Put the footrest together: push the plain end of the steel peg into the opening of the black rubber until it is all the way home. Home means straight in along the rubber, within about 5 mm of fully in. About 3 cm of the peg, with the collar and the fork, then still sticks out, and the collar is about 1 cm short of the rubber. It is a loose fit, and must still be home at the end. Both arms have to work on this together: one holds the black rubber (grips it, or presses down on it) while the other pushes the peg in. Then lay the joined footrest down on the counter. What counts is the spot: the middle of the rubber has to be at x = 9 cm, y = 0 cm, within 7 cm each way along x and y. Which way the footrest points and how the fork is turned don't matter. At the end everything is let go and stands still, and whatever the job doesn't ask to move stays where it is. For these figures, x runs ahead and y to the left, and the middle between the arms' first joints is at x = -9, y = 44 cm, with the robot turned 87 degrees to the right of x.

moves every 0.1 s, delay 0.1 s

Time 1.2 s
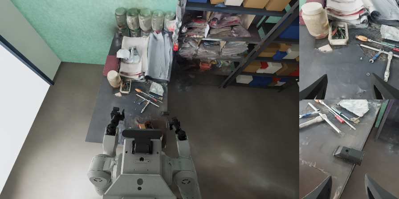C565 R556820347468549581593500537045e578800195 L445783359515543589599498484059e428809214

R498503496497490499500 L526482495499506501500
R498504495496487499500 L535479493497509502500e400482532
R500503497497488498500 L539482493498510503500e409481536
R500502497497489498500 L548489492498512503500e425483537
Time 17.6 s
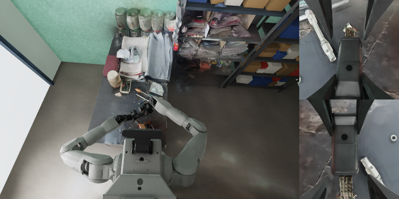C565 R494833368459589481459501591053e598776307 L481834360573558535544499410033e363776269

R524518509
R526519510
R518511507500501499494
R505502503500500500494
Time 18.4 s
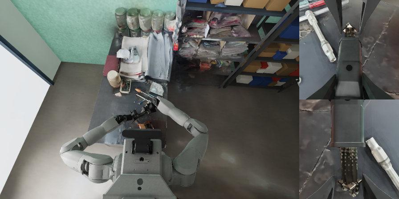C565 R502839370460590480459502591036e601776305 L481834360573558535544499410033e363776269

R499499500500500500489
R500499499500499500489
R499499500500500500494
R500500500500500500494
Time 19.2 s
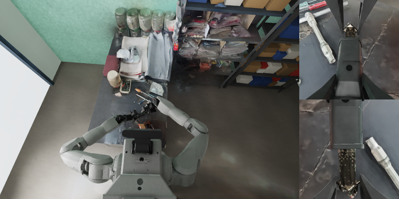C565 R502837370461590481461502592030e601775305 L481833360574557535543499410033e363776269

R472490488 L499503499
R468492485500497503500 L500502499
R479495490500498502522 L500502499
R492497495499499501522 L501501499
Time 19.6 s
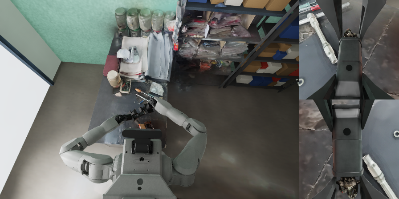C565 R494834367460590481460501592034e598776307 L481833360573558536544500410033e363776269

R497498498500499501515 L502499499
L502497500
L500498501
L500498500
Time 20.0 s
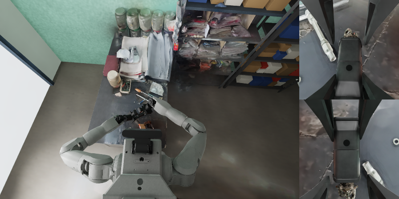C565 R492834366459589481459501591051e597776307 L481834360573558535544499410033e363776269

hold
R506498503
R510495505
R512495506
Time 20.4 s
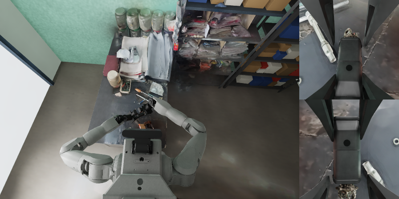C565 R493834367460589481458501591051e598776307 L481833360573558535544499410033e363776269

R511494506
R508494505
R507495504
R506495503
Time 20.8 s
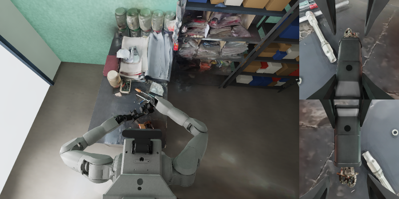C565 R497832368460590481459501591051e600775307 L481833360573558535544499410033e363776269

R506495504
R506495504
R503497502
R501498501e499503498
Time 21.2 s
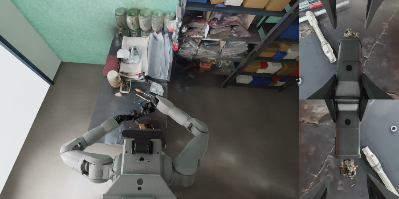C565 R499831369460590481459501591051e601774306 L481833360573558535544499410033e363776269

hold
hold
R499501498
R499502498
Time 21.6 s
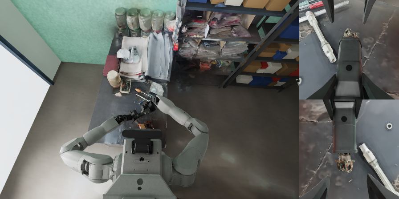C565 R500830371460590482459500591051e601774306 L481833360573558535544499410033e363776269

hold
hold
hold
hold
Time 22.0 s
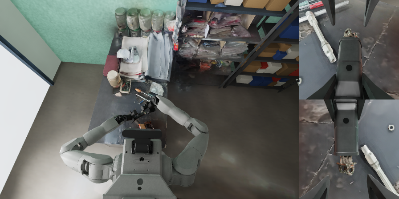C565 R499830370460589481459501591051e602774306 L481833360573558535544499410033e363776268

hold
R514497507498501502500 L492502499500496500490
R527494513497501505500 L484504498500493500490
R537493519497501506500 L480506495500491500490
R530498515498502503500 L485508494499494501490
R525494511497501504500 L486506495500494500490
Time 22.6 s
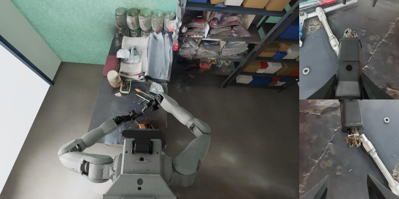C565 R508828374454586479459500591051e605773305 L476834360570558542552500414033e361775265

R522486510496500508500 L485503497500493500490
R526485513496501508500 L484503498500493500490
R527490514497502505500 L488505495499495500490
R515496507 L486509498500494500490
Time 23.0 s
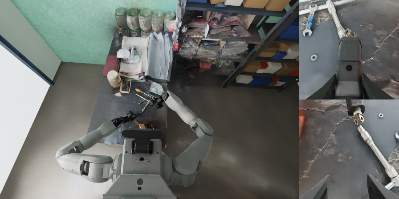C565 R516823378446580475459500591051e608771303 L471835359566558548559500419033e359773261

R504498502 L486510500500494500490
R498499499 L487511500500494500490
R498499499 L488511500500495500490
L492507501500497500490
